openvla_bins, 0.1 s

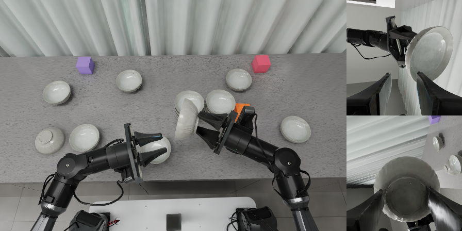R 74 20 583, -87 -41 27, -9 67 74, 57. L -32 72 544, 96 -25 13, -28 -83 48, 33. Camera 850, 0 -44 -90

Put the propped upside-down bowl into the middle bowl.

128 128 128 128 128 128 42 128 128 128 128 128 128 83
